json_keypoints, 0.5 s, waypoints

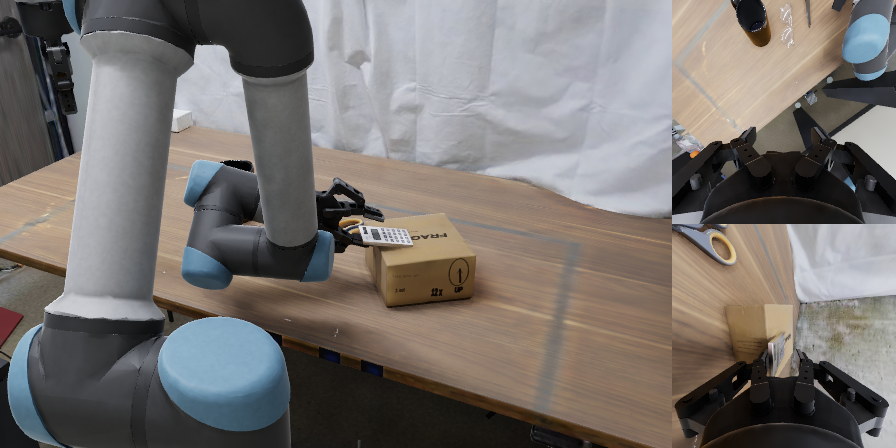R 481 -213 117, 48 -81 -34, 18 -29 94, 40. L 333 250 319, 1 0 -100, -65 -76 -1, 85. Camera -365 -526 620, 80 35 -48, 40 -91 0
{"right": {"points": [423.4, -115.5, 157.9, 475.4, -203.8, 88.7, 486.1, -221.3, 144.9]}, "left": {"points": [331.4, 250.3, 439.0, 298.8, 210.1, 318.8, 367.2, 289.6, 319.4]}}

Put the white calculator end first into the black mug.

{"right": {"points": [421.8, -116.2, 160.2, 478.1, -210.0, 109.9, 481.6, -215.9, 128.7]}, "left": {"points": [331.4, 250.3, 438.9, 298.7, 210.1, 318.6, 367.2, 289.6, 319.2]}}
